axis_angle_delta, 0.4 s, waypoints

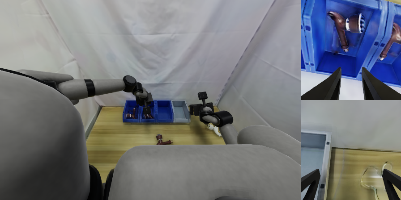R 463 -269 134, 80 -13 -59, -2 -98 19, 89. L 483 98 134, 22 0 -98, -20 98 -5, 29. Base. Camera 66 58 617, 69 0 -72, -1 -100 -1

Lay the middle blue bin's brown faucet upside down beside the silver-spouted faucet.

right position: 0.0 0.0 0.0
left position: 1.2 -2.5 -0.6; rotation: -0.62 0.04 0.78 1.5; gripper: 2.9
base: 0.0 0.0 0.0
